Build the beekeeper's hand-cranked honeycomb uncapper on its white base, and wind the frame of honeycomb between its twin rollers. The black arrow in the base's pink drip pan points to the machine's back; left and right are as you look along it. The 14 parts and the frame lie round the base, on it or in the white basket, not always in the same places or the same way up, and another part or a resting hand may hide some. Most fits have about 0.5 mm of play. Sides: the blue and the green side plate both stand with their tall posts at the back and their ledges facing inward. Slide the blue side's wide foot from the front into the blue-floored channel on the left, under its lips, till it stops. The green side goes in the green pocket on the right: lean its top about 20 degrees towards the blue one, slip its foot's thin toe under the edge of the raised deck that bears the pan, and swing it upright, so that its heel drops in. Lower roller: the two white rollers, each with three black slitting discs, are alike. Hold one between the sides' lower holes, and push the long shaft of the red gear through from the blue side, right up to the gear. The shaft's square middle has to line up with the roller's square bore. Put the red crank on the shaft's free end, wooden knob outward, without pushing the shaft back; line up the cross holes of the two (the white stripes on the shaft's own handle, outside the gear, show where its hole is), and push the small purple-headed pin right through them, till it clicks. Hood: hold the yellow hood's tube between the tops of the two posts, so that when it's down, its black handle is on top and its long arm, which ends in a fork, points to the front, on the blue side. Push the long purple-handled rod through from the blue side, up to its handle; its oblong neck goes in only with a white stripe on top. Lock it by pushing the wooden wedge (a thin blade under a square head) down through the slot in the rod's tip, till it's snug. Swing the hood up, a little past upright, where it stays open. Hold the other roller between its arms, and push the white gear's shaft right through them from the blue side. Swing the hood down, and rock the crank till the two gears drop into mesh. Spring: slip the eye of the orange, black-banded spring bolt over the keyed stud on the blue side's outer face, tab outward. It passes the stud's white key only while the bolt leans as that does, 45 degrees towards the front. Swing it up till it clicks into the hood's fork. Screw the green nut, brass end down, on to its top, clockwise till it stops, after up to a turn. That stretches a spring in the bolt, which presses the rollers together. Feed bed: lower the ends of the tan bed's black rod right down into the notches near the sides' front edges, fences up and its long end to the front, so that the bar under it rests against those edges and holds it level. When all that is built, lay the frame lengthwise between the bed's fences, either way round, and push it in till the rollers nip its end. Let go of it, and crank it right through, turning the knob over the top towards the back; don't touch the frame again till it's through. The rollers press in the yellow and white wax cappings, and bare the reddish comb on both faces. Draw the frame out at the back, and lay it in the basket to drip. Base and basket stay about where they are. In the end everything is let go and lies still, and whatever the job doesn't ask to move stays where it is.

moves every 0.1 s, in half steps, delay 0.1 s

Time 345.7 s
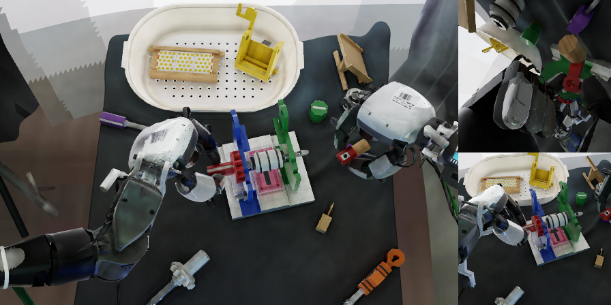C568 R544692326438576479549516414018 L492688317593535515480510597017

R479494512475534515490
R479494510479530512490
R464496502485518510490
R451498493491510509490
R463498492494504505490
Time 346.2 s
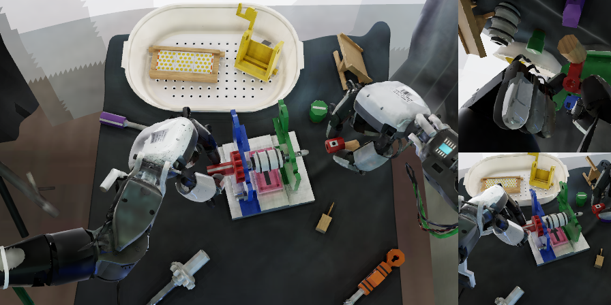C568 R539691329427567485524504403018 L492688317593535515480510597017

R477498492496500504490
R492498499
R498498500
hold
R498498500500502500490
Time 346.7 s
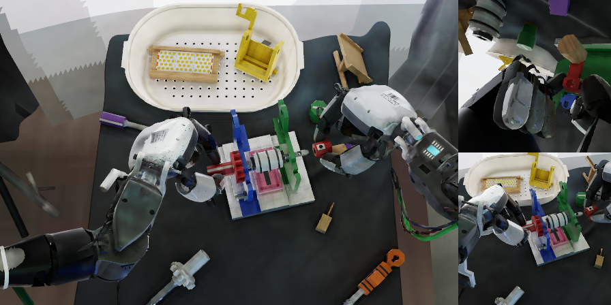C568 R535691327425565484524503403018 L492688317593535515480510597017

R498496500500506500490
R496496498
R498498496
hold
hold
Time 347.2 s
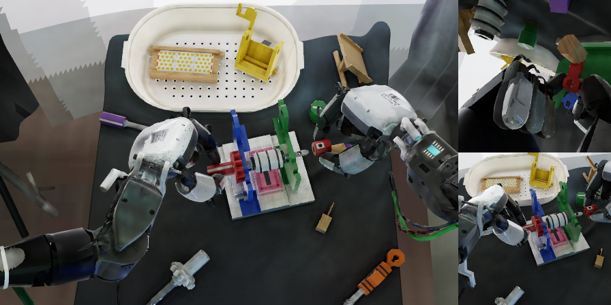C568 R535690327425565486521503402018 L492688317593535515480510597017

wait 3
R496502496500498498490
R489504493498496500490
R487504493
R492502497
R496502498
hold
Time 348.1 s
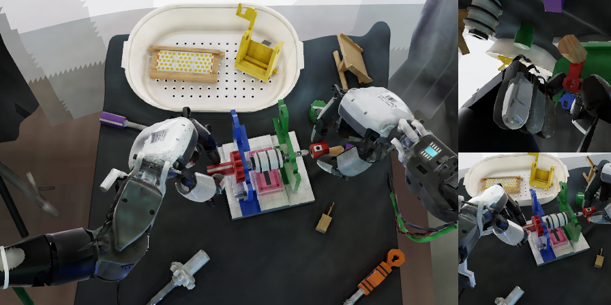C568 R533691327425564484522502403018 L492688317593535515480510597017

hold
R502500502500500498490
R507498505500502498490
R507498505
R504496504
R502498502
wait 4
R500498500
R496498500
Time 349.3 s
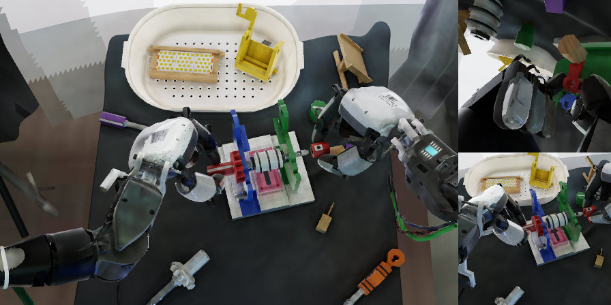C568 R534691327426565485522502402018 L492688317593535515480510597017

R492500499
R485500496
R481502492
R481502492
R481502494
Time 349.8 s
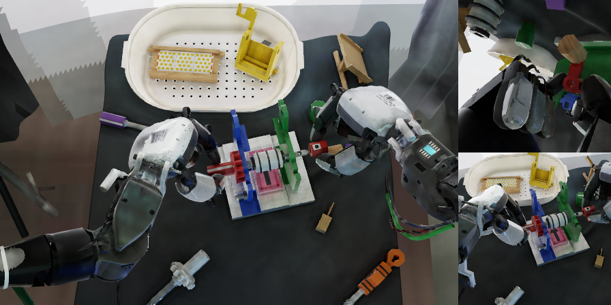C568 R533691327426566486521503402018 L492688317593535515480510597017

R481500494
R479500494
R479500492
R477500492
R500500500500500500490
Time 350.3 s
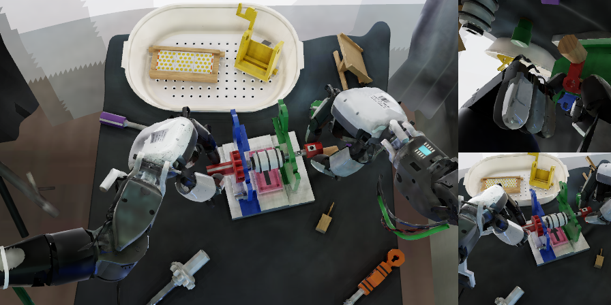C568 R531691327426566487520502402018 L492688317592535516480510597017

hold
hold
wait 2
R496504498
R494506497498498502490
R494504497
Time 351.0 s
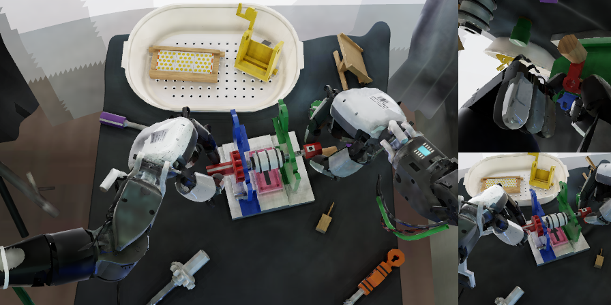C568 R530690326426565486521502402018 L492688317592535516480510597017

R496502498
hold
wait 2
R496502498
R490500497
R485500494
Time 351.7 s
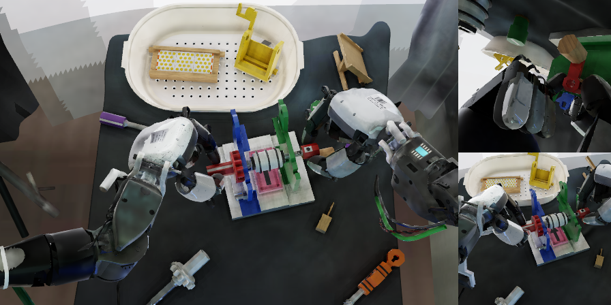C568 R530691326426565486521502402018 L492688317592535516480510597017

R500500500
R500500500
hold
hold
hold
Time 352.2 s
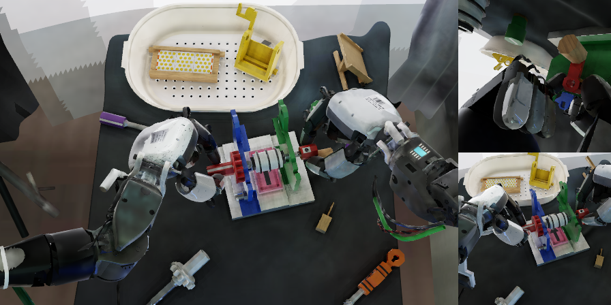C568 R529691326426565485521502402018 L492688317593535515480510597017

R494500499
R490500497
R483500496
R500500500
R500500500
hold
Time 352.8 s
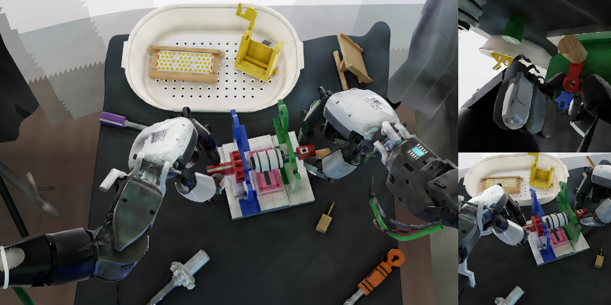C568 R528690326426565485521502402018 L492688317593535515480510597017

hold
hold
R496500498
R490500497
R492500497
R494502497
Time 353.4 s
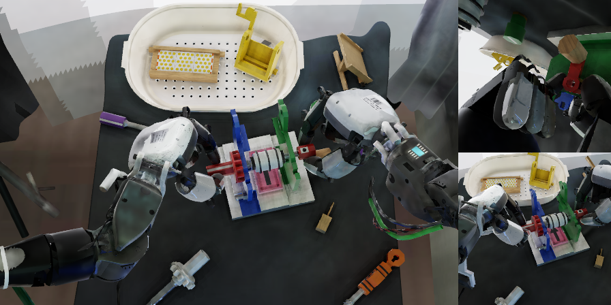C568 R528691326426566486521502402018 L492688317592535516480510597017

R494502499
R494502499
R494502497
R494502497
R496500498
R496500498
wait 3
R500500498
R500498498 L500500498
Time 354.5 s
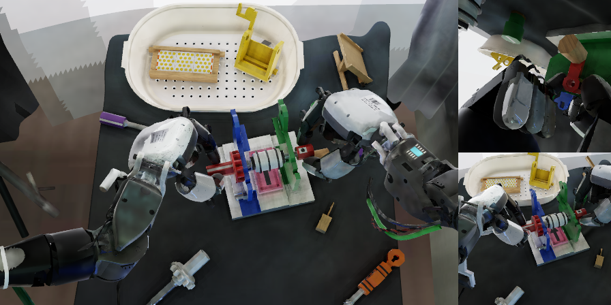C568 R528691326426565485521502402018 L492688317592535516480510597017

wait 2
R504498500
R504498500
hold
R502498500500502498490
R500498500
hold
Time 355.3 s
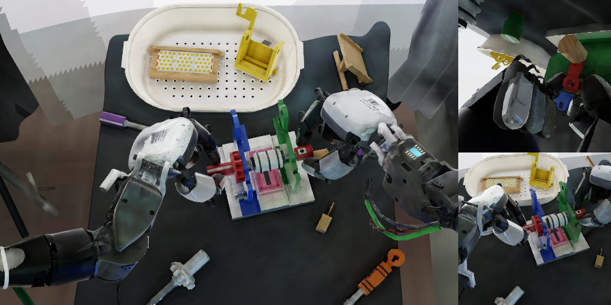C568 R527690325426566486521502402018 L492688317593535516480510597017

hold
hold
hold
hold
hold
R498498500502500500526
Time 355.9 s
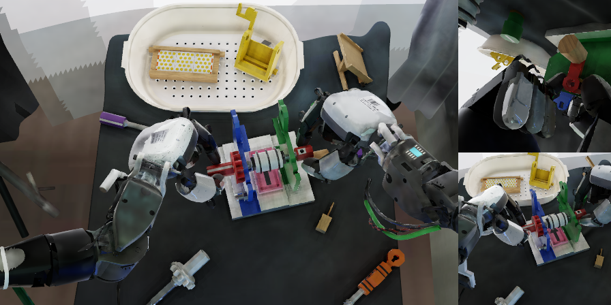C568 R527690325426566486521502402018 L492688317593535516480510597017

R500498500502500500526
R498500500500500500519
R500502502500500500513
R500500502500500500509
R500502500500500500507
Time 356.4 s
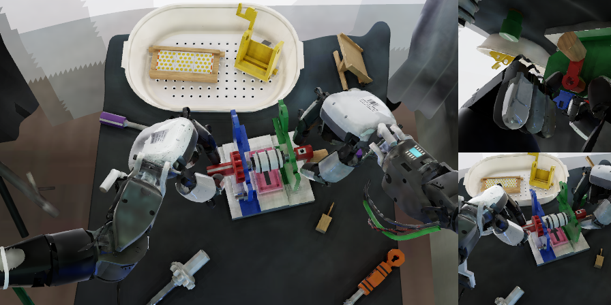C568 R527690325426566486521502402033 L492688317593535516480510597017

R500502500500500500505
R500502500500500500505
R500500500500500500505
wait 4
R519494504500504504500
R533488509501506506500
R543490511504506504500
R541490512504506502500
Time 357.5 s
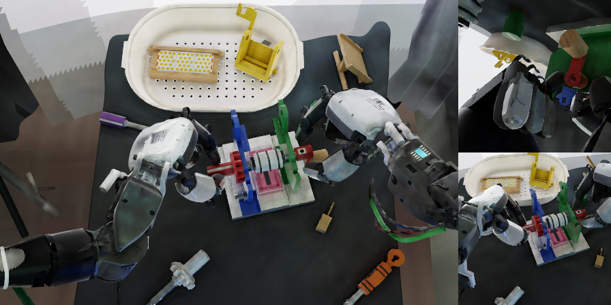C568 R529688326423562487519503402035 L492688317593535516480510597017

R533494509502504502500
R523494506
R512504503503504506463
R502510500501506510463
R498516498501508512479
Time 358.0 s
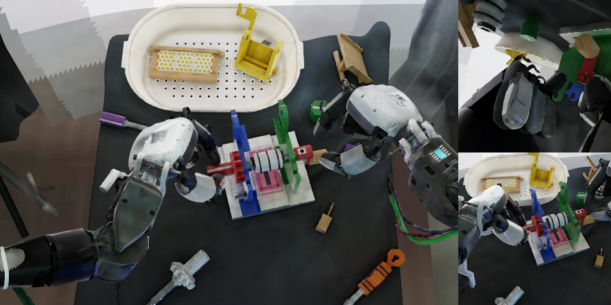C568 R535688327420559492514506401006 L492688317593535516480510597017

R492516497501506512500
R492514497501504510500
R496508498499502506500
hold
hold
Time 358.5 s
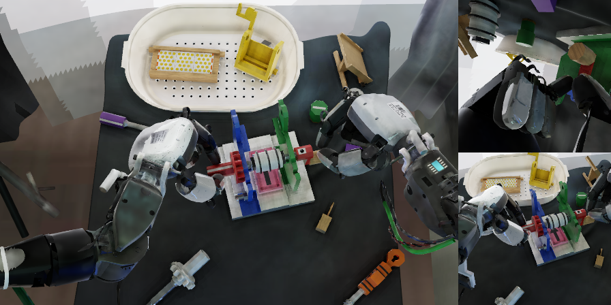C568 R533690327416553494511507401001 L492688317593535516480510597017

hold
hold
R494500497
R487500495
R483498496
R481498494
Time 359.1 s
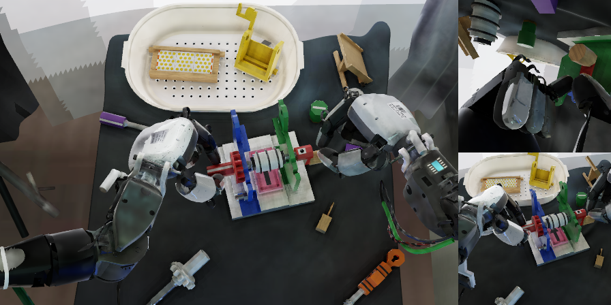C568 R533690327416554495510507401001 L492688317593535516480510597017

R483498494
R485500494
R487500495
R485498496
R488498497
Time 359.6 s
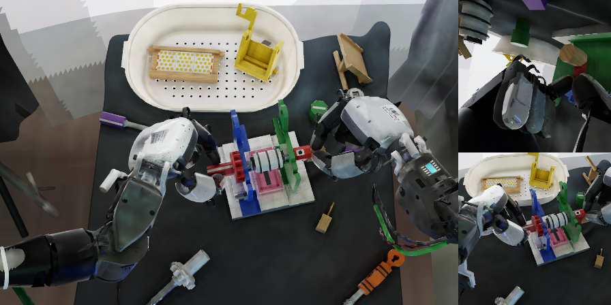C568 R531691326416554495510507401001 L492688317592535516480510597017

R492498497
R492498497
R492498497
R492498497
R492498497
R494498497
R494500497
R496500498
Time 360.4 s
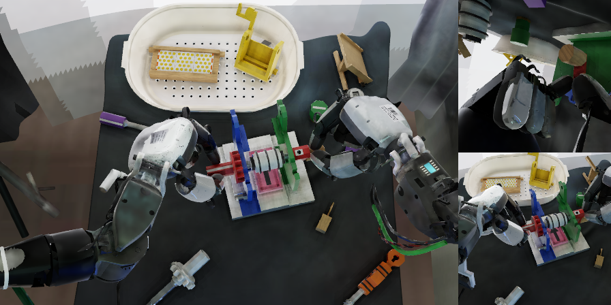C568 R531690326416554495510507401001 L492688317592535516480510597017

R496500498
R496500498
R496500498
R496500498
R496500498
R500500500
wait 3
R529494507499506492500
R558490514498512484500
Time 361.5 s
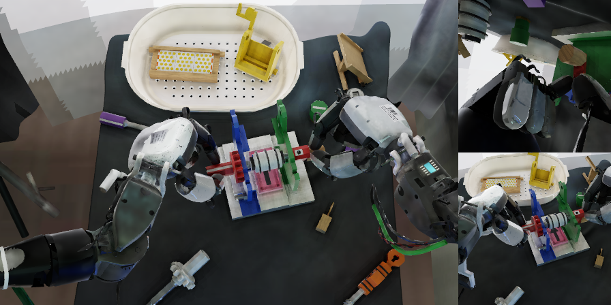C568 R531690326416555495510506401001 L492688317592535516480510597017

R558488516499512486500
R562498520498518480534
R562510520497524470534
R558510516493528471527
R554510514493528473517
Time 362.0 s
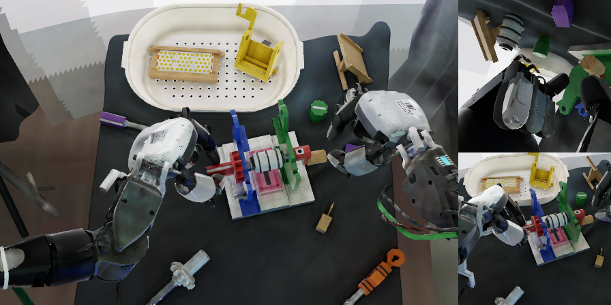C568 R540691329428569503499503400018 L492688317592535516480510597017

R550510515493528475511
R546512513493526475508
R531506511497518486506
R521512508497512492505
R527518509499510488505
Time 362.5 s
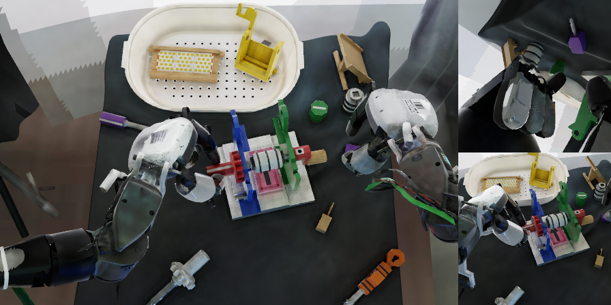C568 R546695330443582509483500401028 L492688317592535516480510597017

R529520509499510488505
R529516509499510490500
R531516509499508490500
R531516509499508490500
R531516509499508490500
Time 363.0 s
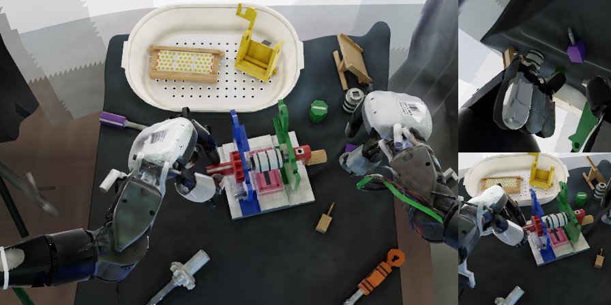C568 R547698331447584511479500402028 L492688317592535516480510597017

R531514507499508490500
R529508505499506492500
R527504505499506494500
R527502505502504496500
R527500505502504496500
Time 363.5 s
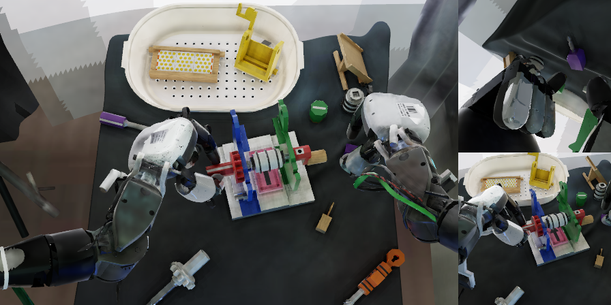C568 R547700332449585511478499403028 L492688317592535516480510597017

R529502505499504494500
R527502505499504494500
R521500506
R514500502
R508500501
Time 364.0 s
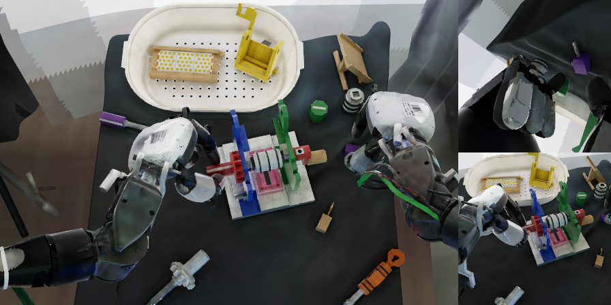C568 R550700332451586512476500403028 L492688317592535516480510597017

hold
hold
hold
R498508500
R494516501500502500500
R492520501
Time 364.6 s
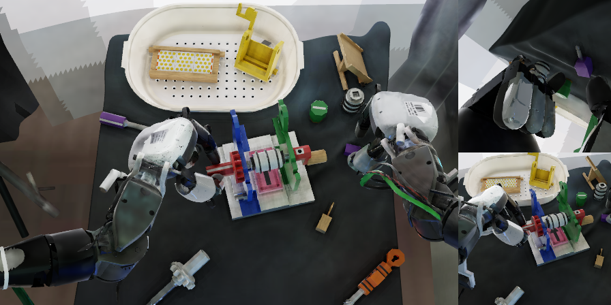C568 R551701332452587512475500403028 L492688317592535516480510597017

R490520501
R492514501
R494512501
R492512501
R490516501
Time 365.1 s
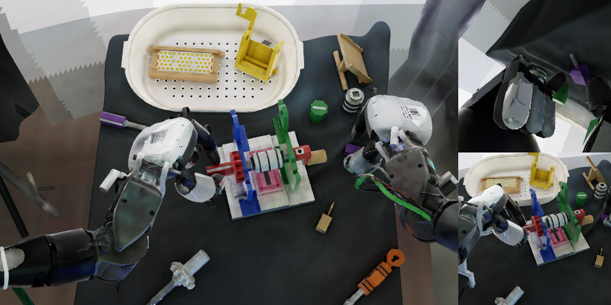C568 R550704333452587513475500403028 L492688317592535516480510597017

R492510499
R494506499
R496502500
R496502498
hold
R496500498
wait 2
R498506500
R498510500
